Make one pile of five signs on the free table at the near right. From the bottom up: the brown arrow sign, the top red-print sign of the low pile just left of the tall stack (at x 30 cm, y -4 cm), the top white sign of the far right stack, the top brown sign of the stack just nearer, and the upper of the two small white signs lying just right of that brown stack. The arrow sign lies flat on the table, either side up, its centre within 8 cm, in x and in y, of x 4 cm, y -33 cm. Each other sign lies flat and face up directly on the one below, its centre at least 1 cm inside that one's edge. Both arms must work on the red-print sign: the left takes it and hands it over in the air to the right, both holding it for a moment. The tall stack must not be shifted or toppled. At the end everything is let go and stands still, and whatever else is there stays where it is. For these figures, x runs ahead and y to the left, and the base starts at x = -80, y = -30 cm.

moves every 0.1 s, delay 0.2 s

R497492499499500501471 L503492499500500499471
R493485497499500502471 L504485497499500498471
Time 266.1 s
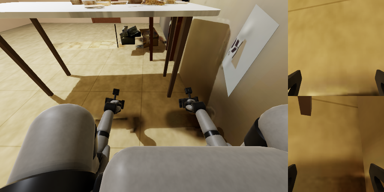C546 R583654385512565575598480502089e574603267 L442657382485566574597523499089e454603265

R487467495498500505483 L510467495498499495483
R485456492497501506500 L514457491497499493500
R485447491497501506500 L516448492498499493500
R484446491497501506500e489502504 L513447492498498493500
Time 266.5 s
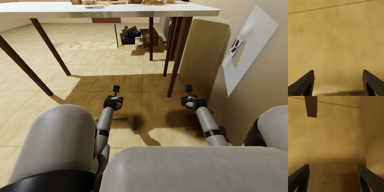C546 R579646383509567573599485502059e574603266 L446647382489568573598518499059e454603265

R484445492497501506500e485500510 L513447492497499493500e511500509
R481443495498500507500 L515445494498499493500e514498514
R484441497499500506500 L514439498500499494500
R487440497500500505500 L512439498500499495500
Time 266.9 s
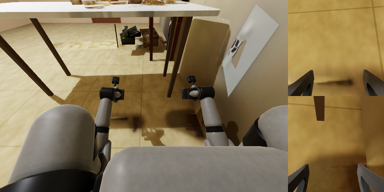C546 R573623378505572569600493501059e571603269 L453624377495572569600507500059e456603267

R490440498500500504500 L508438499500499496500
R493440500503499503500 L507438500500499497500
R499461501500500501500 L502460501
R502463500501500500500 L499460499
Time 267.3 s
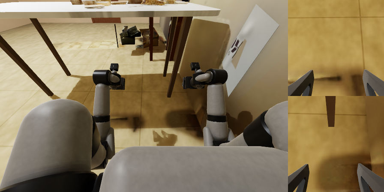C546 R568602377499572569600500501059e570599276 L458604376499573569600501500059e458599274

R500473498497501500500 L496476498
R500461500502499500500 L498462499501501499500
R500470499499500499500 L499470498498500499500
R499481498496501499500 L498484497
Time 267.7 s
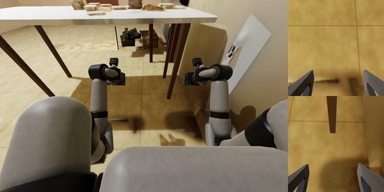C546 R569599377499571571600501501059e572599278 L460600377499571570600501500059e458598277

R499471499499500500500 L499470498
R497474498497500500500 L500475498
R497460500502498500500 L500463499501501500500
R498469499497500500500 L500471498499500500500
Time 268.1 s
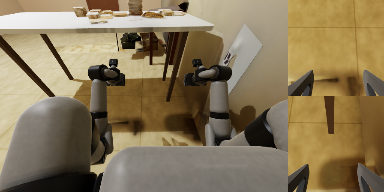C546 R572595375500571570600500499059e573593276 L461595376500572569600500500059e459593276

R498460501502499500500 L500461500502501500500
R498471500499500500500 L500470498498499501500
R499481498496501500500 L501482498
R500469499499500500500 L500469498
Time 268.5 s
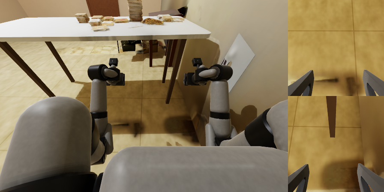C546 R573597376499571571600500501059e575597276 L463598376500571570600500500059e461597276

R498473499497500500500 L501474499
R499461500501499499500 L500461500501501500500
R499469499497501499500 L500470498498500499500
R500459500502499499500 L500461499501501500500
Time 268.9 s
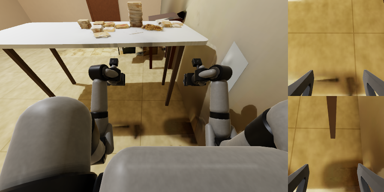C546 R566597379499571570600501501059e568596279 L456597380500572570600500500059e454595280

R499469499499500500500 L498469498498499501500
R499480498496501500500 L498481498497499501500
R501470500499500499500 L498470499499500500500
R499473499497501500500 L499473498498499500500
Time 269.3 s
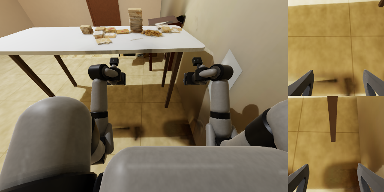C546 R568596377500571570600500500059e570595278 L459596378500571570600500499059e456595278

R498461500501499500500 L500461499502500500500
R498469499497501499500 L500470498498499500500
R499459500502499500500 L500460500501501500500
R500469499499500500500 L500471498497499500500
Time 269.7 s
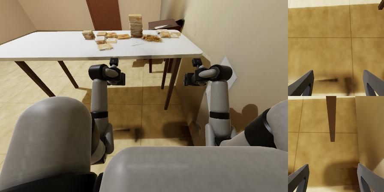C547 R569598375500571570600500500059e571598275 L461598377501571571600500499059e457597277

R499481498496501500500 L499483497496499501500
R501470500499500499500 L498470498499500501500
R498473499497500500500 L500474498498500500500
R498460500502499500500 L500462499501501500500
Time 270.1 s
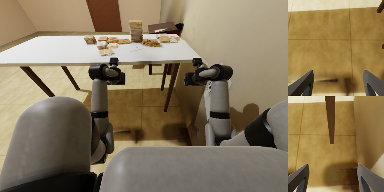C546 R569598379500572570600501500059e571596280 L460597380500571570600500500059e457596280

R499469499497501499500 L499470498498499500500
R499460500501499499500 L499461499501501500500
R499470499499500499500 L499470498497499501500
R498481498496501500500 L499482497496498501500
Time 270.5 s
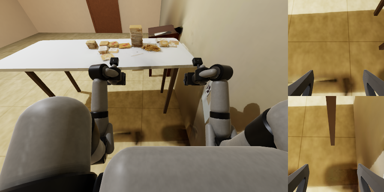C547 R569596376499571571600501500059e571596276 L461596377502571571600499498059e457596277

R500470500499500500500 L498470498499499501500
R496474498497500500500 L502474498497500500500
R498461500501498500500 L500462499501501500500
R498469499497500499500 L500471498497500500500
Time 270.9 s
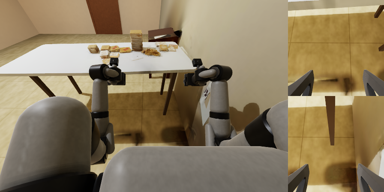C546 R570597378500571570600501500059e571595279 L461596380500571571600500499059e458595280

R499459500502499499500 L500462499501501500500
R500469499499500499500 L499471498499500500500
R497481498496501500500 L499482497496499501500
R500471500499500500500 L498470498499500501500
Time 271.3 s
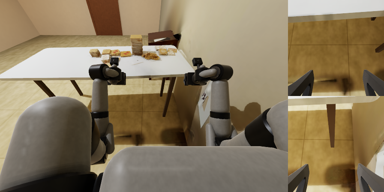C547 R569595377499570571600501500059e571596277 L462595379502570571600499498059e458595279

R497474499497500500500 L500473498497499500500
R497461500501498500500 L501463499501501500500
R498470499497500499500 L500472498497499500500
R499462500501499499500 L499464499501500500500
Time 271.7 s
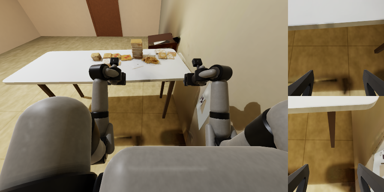C547 R575601376499571570600501500059e577600276 L467600376501571571600500499059e464599276

R499470499497501499500 L500471497497499501500
R498474499497501500500 L500475497496499501500
R498476498497501500500 L500477498496499500500
R497483499 L501485498497499500500
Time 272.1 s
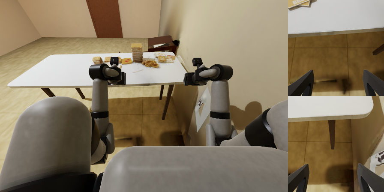C546 R571595378500571570600500500059e573595278 L463594378500570571600500500059e460595278

R497492499 L500493497
R497499499 L501500497
R496501499 L500504497
R496502499 L500504498
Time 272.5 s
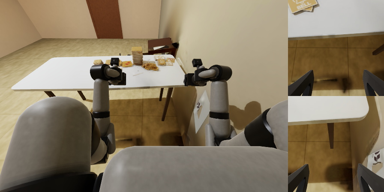C547 R568601378499572569600500501059e571600278 L459600377499571570600500502059e459600277

R496502500 L500504498
R498502499 L500503498
hold
hold
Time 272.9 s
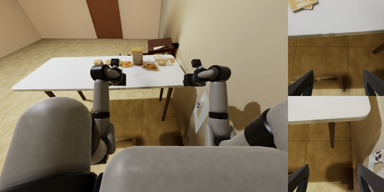C547 R567603378499572569600500501059e570600278 L459602376499572570600500502059e459600277

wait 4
B505501500
B510503500
B514504500
B518505500
B519506500
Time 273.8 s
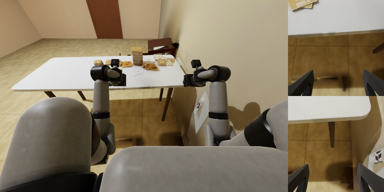C547 R567603378499573569600500501059e570600279 L459602377499572569600500502059e458600278

B519506500
B519506500
B519505500
B518505500
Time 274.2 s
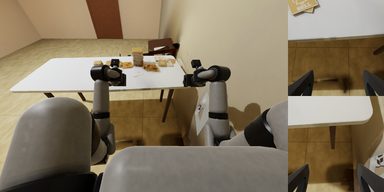C546 R569602379500573569600500500059e570599280 L461601379499572569600500500059e459599280

B518505500
B518506500
B519506500
B519506499
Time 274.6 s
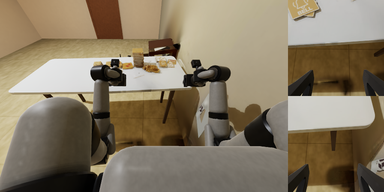C546 R567597378500573569600500500059e569594279 L460597379500572569600500500059e458594279

B519506499
B519505500
B519505500
B519505500
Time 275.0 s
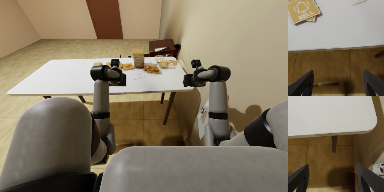C546 R569601380500573569600500499059e571598281 L461601381500572569600500500059e459598281

B519506500
B518506500
B518506499
B518505499
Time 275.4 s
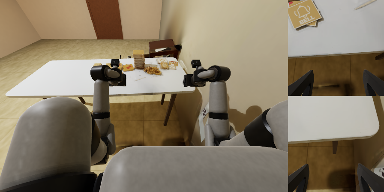C547 R567604378500573569600500500059e569601279 L459604379500572569600500500059e458601279

B519505500
B519505500
B519506499
B519506499
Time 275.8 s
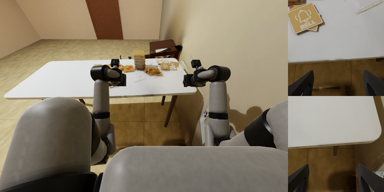C546 R570598379500573569600500499059e571595280 L462597380500572569600500500059e460595281

B519506500
B519506500
B519505500
B518505499
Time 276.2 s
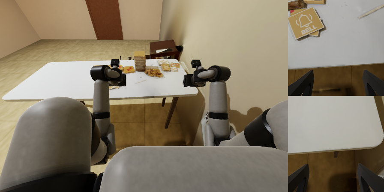C546 R569599380499573569600500501059e572596280 L461599379499572569600500501059e461596279

B518505499
B518506499
B519506500
B519506500
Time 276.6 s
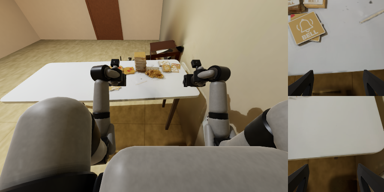C546 R574604376500573569600500500059e576601277 L466603376499572569600500501059e465601276

B519506499
B519505499
B519505500
B519505500
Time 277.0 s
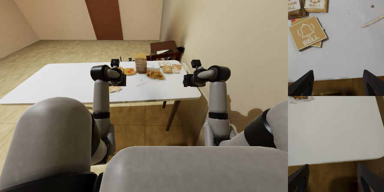C547 R569601377500573569600500499059e570599277 L462601378500572569600500500059e459599278

B518506499
B518506499
B518506499
B519506500
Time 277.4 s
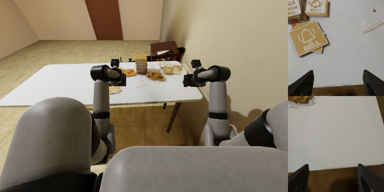C547 R566607375501573569600500499059e566604275 L458606376500572569600500499059e455604277

B519505500
B519505499
B519505499
B519506500
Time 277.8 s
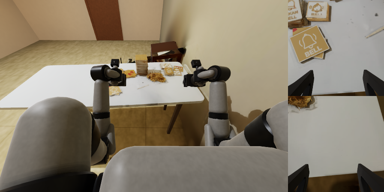C546 R569602379500573569600500500059e571600279 L461602379500572569600500500059e459600280

B519506500
B519506499
B518506500
B518505500
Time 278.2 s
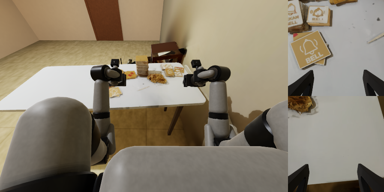C546 R571604377500573569600500499059e572601278 L463603378500572569600500500059e460601279

B518505499
B519505499
B519506500
B519506500
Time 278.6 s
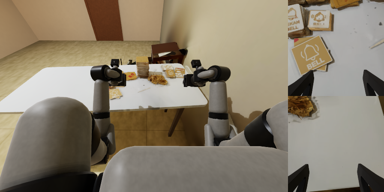C546 R570600379500573569600500500059e572597279 L462599379500572569600500500059e460597279

B519506499
B519506499
B519505499
B519505500
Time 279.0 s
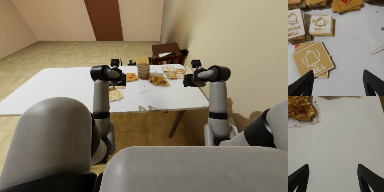C547 R569603378500573569600500500059e570600278 L461602378500572569600500500059e459600279

B518505500
B518506499
B518506499
B519506500
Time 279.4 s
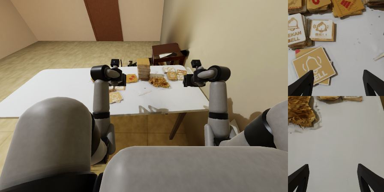C546 R568602377499573569600500501059e571599277 L460601376499572569600500502059e459599276

B519506500
B519506499
B519505499
B519505500
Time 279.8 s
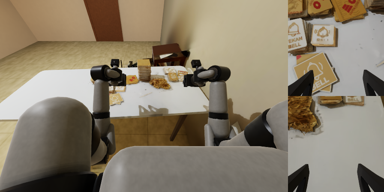C546 R573602377501573569600500499059e574599278 L465601379500572569600500500059e463599279

B519505500
B518506499
B518506499
B518506500
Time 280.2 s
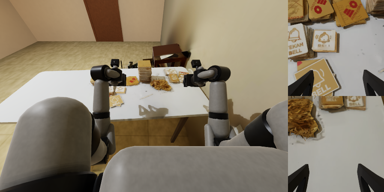C546 R570605376500573569600500499059e571602276 L462604377500572569600500500059e460602277

B519505500
B519505499
B519505499
B519506500
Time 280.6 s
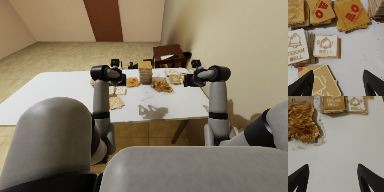C546 R570601378500573569600500499059e571598278 L462601378500572569600500500059e460598279

B519506500
B519506499
B519506499
B518506500
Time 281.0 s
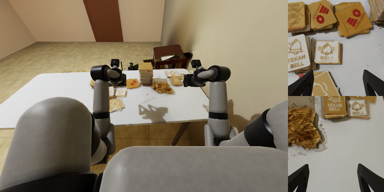C546 R570600378501573569600500498059e570597278 L462599380501572569600500499059e458597280

B518505500
B518505499
B519505499
B519506500
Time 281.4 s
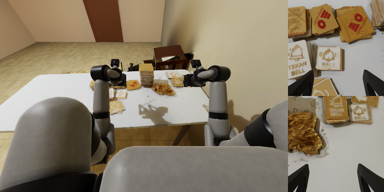C546 R571602379500573569600500500059e573599279 L464601379499572569600500501059e462599279

B519506500
B519506499
B519506499
B519505500
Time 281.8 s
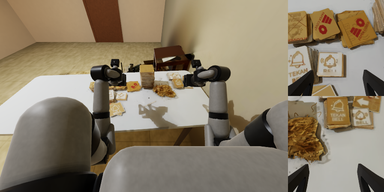C546 R569599377501573569600500499059e570596277 L461598378500572569600500500059e458596278

B518505500
B518505499
B518506499
B519506499
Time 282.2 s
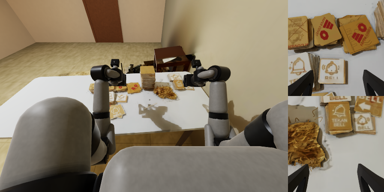C546 R570601377501573569600500498059e570598277 L462600379501572569600500499059e458598279

B519506500
B519506500
B519505500
B519505499
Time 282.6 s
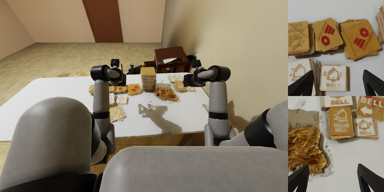C546 R570602378500573569600500499059e571599278 L462601379500572569600500500059e460599279

B519505499
B519506499
B518506500
B518506500
